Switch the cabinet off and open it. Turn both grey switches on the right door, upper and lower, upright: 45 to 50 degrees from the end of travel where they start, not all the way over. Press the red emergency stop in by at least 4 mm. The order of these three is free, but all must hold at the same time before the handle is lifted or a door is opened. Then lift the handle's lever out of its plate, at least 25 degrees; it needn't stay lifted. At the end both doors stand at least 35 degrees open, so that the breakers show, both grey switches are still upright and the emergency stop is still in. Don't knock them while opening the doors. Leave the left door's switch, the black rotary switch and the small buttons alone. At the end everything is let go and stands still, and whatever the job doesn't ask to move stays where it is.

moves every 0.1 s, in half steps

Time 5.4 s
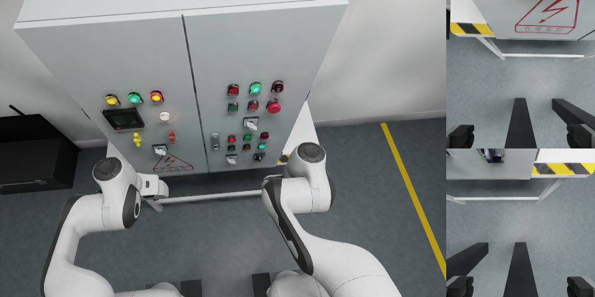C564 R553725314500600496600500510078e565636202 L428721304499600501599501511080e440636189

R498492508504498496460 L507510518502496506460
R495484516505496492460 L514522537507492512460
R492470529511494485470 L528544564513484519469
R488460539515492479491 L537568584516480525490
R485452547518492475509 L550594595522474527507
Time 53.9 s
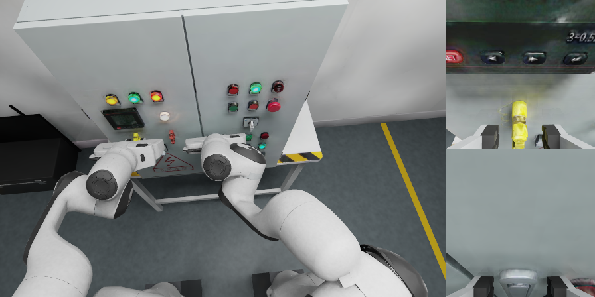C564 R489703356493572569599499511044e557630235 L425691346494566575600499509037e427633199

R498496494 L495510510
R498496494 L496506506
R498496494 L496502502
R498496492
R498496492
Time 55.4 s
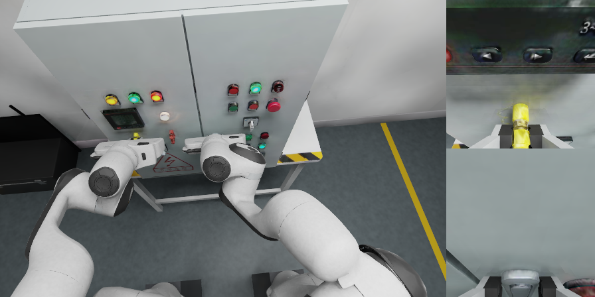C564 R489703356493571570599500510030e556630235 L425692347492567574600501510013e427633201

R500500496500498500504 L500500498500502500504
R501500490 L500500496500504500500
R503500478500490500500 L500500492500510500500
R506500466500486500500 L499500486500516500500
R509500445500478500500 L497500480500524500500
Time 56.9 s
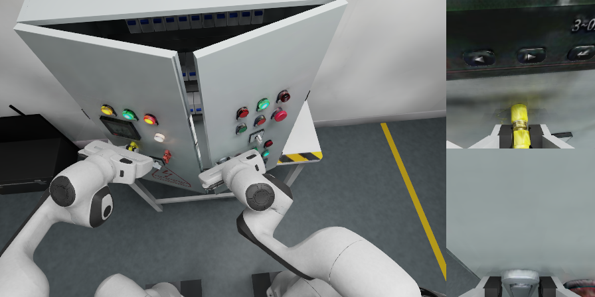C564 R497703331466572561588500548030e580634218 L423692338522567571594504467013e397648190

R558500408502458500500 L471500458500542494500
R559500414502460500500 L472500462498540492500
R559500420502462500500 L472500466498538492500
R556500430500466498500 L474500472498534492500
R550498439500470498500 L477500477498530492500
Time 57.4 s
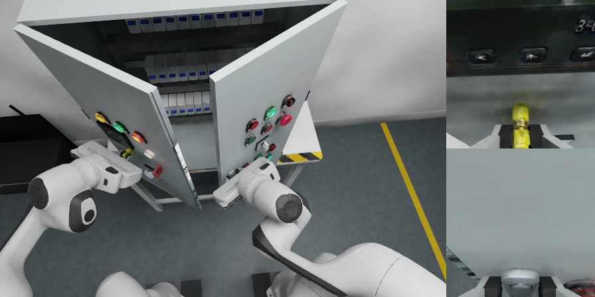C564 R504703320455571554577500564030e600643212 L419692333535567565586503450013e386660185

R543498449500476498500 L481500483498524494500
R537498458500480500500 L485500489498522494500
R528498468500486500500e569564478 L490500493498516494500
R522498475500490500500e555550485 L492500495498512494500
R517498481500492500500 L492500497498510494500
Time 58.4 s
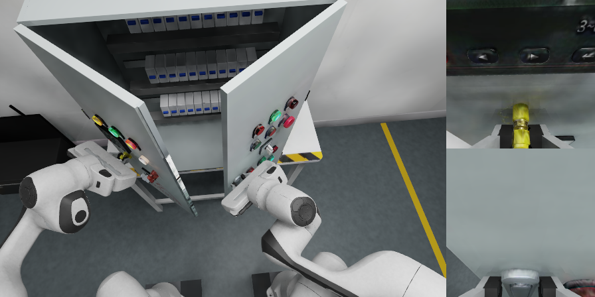C564 R508703316451571550571500570030e611651209 L418692331541567562582503443012e382664184

R511498487 L494500498498508494500
R511498487 L496500498500504494500
R511498487
R511498487
R509498489
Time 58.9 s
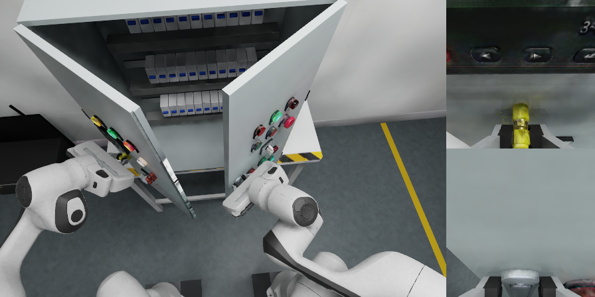C564 R509703315450571549570500571030e613653209 L417692331543567561580501441013e381666183

R505498492
R504498496
hold
hold
hold
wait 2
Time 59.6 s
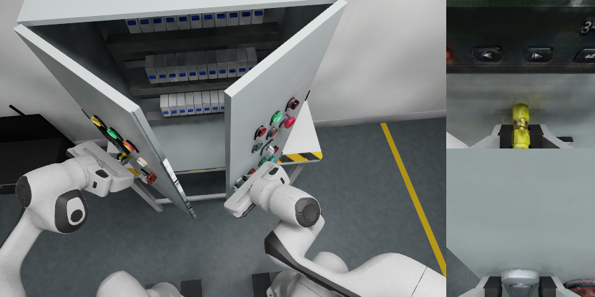C564 R510703314450571549570500572030e614654208 L417692331544566560581501441013e381666183

R500498498500502500518 L498500502500500500534
R500498498500502500518 L498500502500500500534
R500500498500502500514 L502500502500500500526
R498504496 L514500497500504502506
R501500490 L517498487500506504500
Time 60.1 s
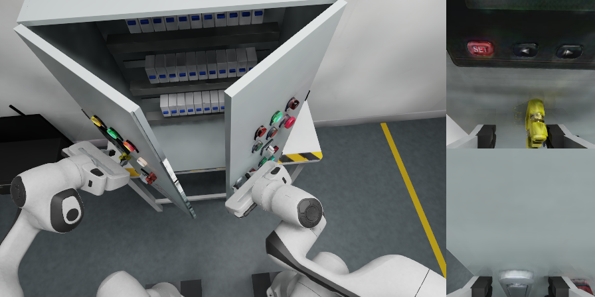C564 R511702314450570550570499571046e615656207 L414692331543566562582499443042e381667183

R507496482 L513494479498506504500
R514480473496500496500e541554481 L504484464498506504500
R522464465494500496500e553572477 L495474450498506504500
R524450460494500494500 L488464443498504506500
R517442457492498495500 L486458437498504506500
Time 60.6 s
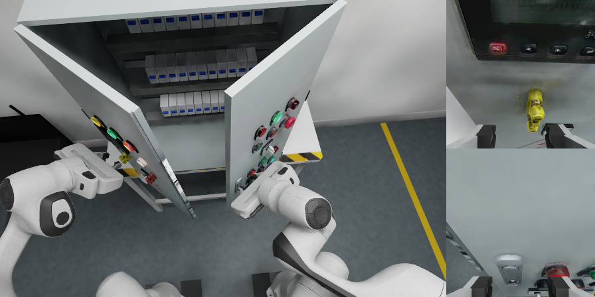C564 R516697312453573549571498570046e621664203 L410689327543567560582499442042e381669180

R508448459492496495500 L495460444498504506500
R498456462490496495500 L505466454498506506500
R490472471490496497500 L514478467498506506500
R485484477492496497500 L520486475498506506500
R481494483494496498500 L525492482498506506500
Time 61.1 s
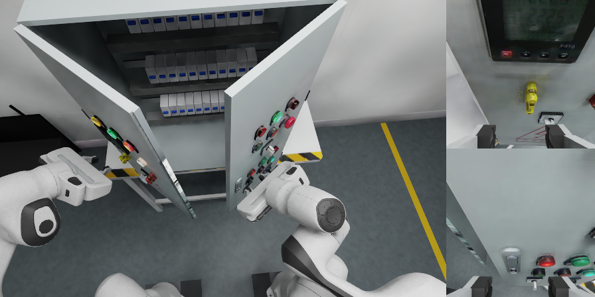C564 R520689308455576548572498570046e626672201 L406684322543568560582498442042e383673174

R477500485494494498500e505492520 L525496484498504506500
R477502485494494498500e503490520 L525496486498504506500
R477502485494494498500 L525498486498504506500
R477502487496496500500 L525498486498504506500
R477502489 L525498486498504506500
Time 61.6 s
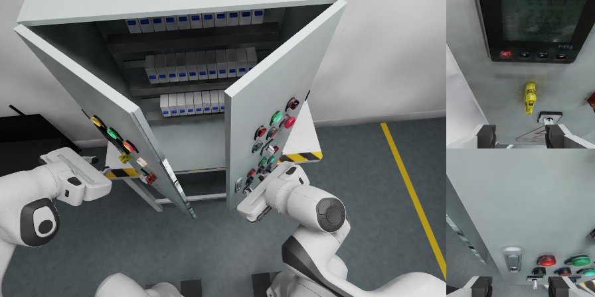C564 R520689308455576547571498570046e626672202 L406684321543568559582498442043e383673174

R479502489 L525498486498504506500
R479502489 L525498488500504506500
R479502489 L521498489500504506500
R479502489 L515504491
R477502489 L512508493
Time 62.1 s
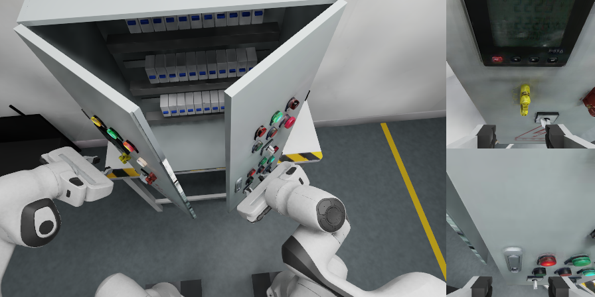C564 R520689307455576547571499571046e626672202 L408682321543569559581500441043e383672174

R479504489 L510508493
R484504493 L510508493
R488504495 L510508493
R490504497 L510508493
R490504497 L512508493
R490504497 L510506493
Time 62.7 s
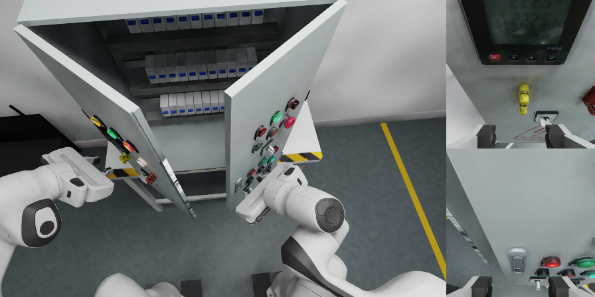C564 R519689307454576546570499571046e627672203 L408683320543569558580500440043e384672174

R490504497 L508504496
R490504497 L506502498
R490504497 L506502498
R492504498 L506500498
R494504500 L504500498
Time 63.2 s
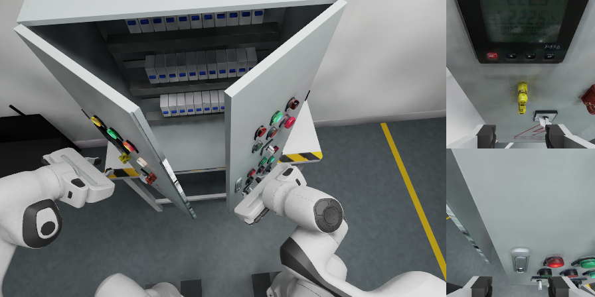C564 R518689306454576545570499572046e626672203 L408683320543569558580500440043e384672174

R496502502 L504500498
L504500498
L504500498
L504500500
L504502500
L504502500
hold
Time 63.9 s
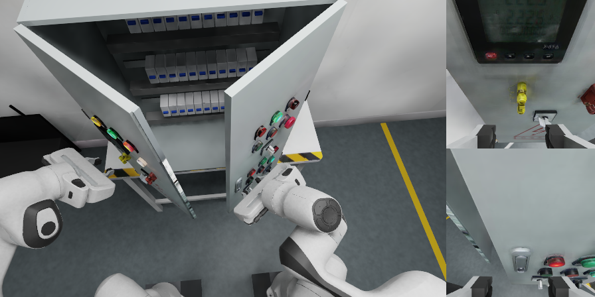C564 R517690306455577545570500571046e626671203 L409683320543569558580501440043e384672174

hold
hold
hold
hold
hold
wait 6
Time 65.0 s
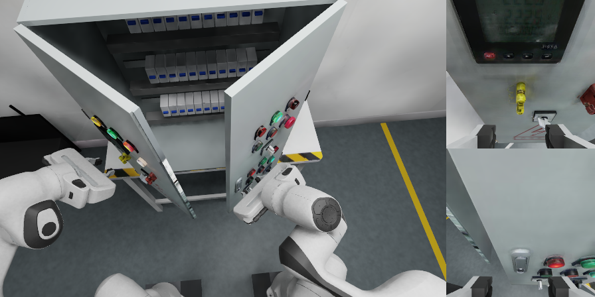C564 R517689306455577545570500571046e626671203 L409684320543569558580501440043e384673173

hold
hold
hold
hold
hold
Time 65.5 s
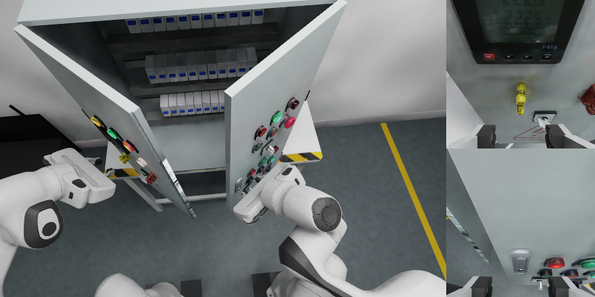C564 R517689307455577545570500571046e626671203 L409683320543569558580501440043e384673173

hold
hold
hold
hold
hold
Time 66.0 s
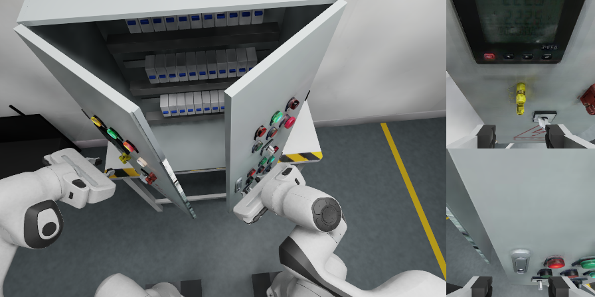C564 R517689307455577545570500571046e626671203 L409683320543569558580501440043e384673173

done
